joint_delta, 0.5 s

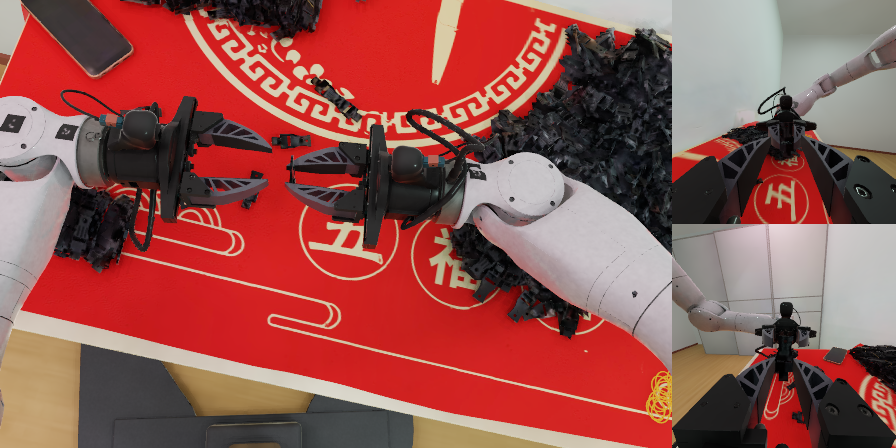R joints -43 -32 6 -86 68 -26 50, 385 -53 181, 10 99 -5, 99 -11 -8, 21. L joints 69 -73 -72 -66 -29 -3 -88, 394 -6 202, -10 -99 11, -99 11 9, 48. Camera 148 -4 846, 27 -13 -96, -2 -99 13

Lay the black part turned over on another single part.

R500500500500500500500489 L495517572475461471561487
